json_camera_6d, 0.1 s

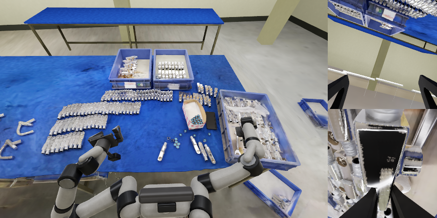R 586 193 1032, 35 47 81, -93 12 34, 15. L -258 104 666, -5 -48 88, -94 33 13, 89. Camera 1013, 2 -63 -77
{"right": {"position": [0.586, 0.193, 1.032], "rotation": [-0.066, 0.875, -0.480, -0.933, 0.117, 0.341], "gripper": 0.015}, "left": {"position": [-0.258, 0.104, 0.666], "rotation": [0.347, 0.816, 0.463, -0.937, 0.327, 0.125], "gripper": 0.089}}

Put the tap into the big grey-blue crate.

{"right": {"position": [0.584, 0.194, 1.042], "rotation": [-0.072, 0.881, -0.467, -0.941, 0.096, 0.325], "gripper": 0.000}, "left": {"position": [-0.258, 0.104, 0.666], "rotation": [0.347, 0.816, 0.463, -0.937, 0.327, 0.125], "gripper": 0.089}}
